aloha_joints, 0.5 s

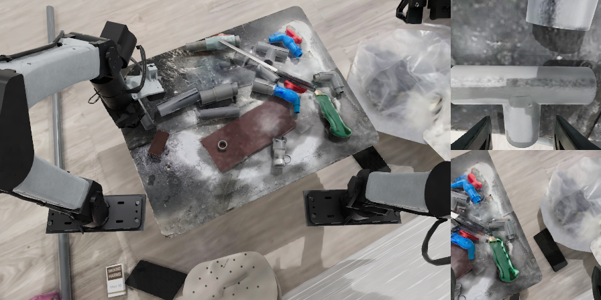R joints -14 77 99 -85 -5 -11, 271 -335 323, 47 -2 -88, -2 -100 1, 98. L joints -15 91 47 -48 0 44, 228 224 30, -2 0 -100, -85 -52 2, 47. Camera -90 15 731, 31 -3 -95, -3 -100 2
[-0.263, 1.583, 0.829, -0.845, 0.001, 0.763, 0.48, -0.240, 1.341, 1.725, -1.476, -0.091, -0.193, 1.00]

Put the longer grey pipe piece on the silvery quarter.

[-0.505, 1.693, 1.221, -1.112, -0.002, 0.610, 0.67, -0.240, 1.341, 1.725, -1.476, -0.091, -0.193, 1.00]
